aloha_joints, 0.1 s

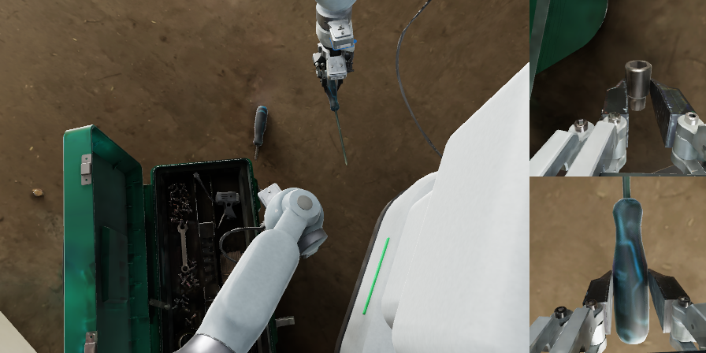R joints -23 21 -56 77 -11 23 -50, 263 -427 104, -18 20 -96, 87 49 -6, 29. L joints 7 -72 85 -97 -130 28 -64, 208 7 104, -7 6 -100, -59 -81 -1, 19. Camera 218 146 1100, 11 -28 -95, -93 -37 0
[0.129, -1.260, 1.480, -1.694, -2.265, 0.493, -1.124, 0.19, -0.408, 0.370, -0.973, 1.349, -0.191, 0.395, -0.865, 0.29]

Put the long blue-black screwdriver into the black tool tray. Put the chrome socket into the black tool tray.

[0.104, -1.247, 1.486, -1.731, -2.268, 0.512, -1.144, 0.00, -0.425, 0.334, -0.967, 1.446, -0.199, 0.354, -0.800, 0.00]
